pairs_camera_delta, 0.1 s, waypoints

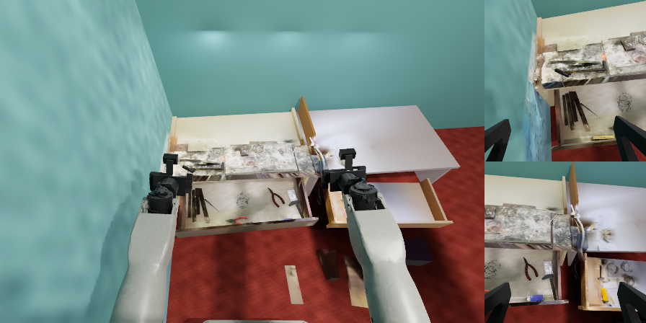R 333 33 832, 6 -32 95, 99 -9 -9, 89. L -238 51 845, -8 -30 95, 99 8 11, 89. Base. Camera 1132, 0 -57 -82

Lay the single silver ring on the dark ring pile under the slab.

R: position x=+0 y=+0 z=+0 | L: position x=+0 y=+0 z=+0 grip=-1 | base forward=+10 left=+2 turn_left=+0.0
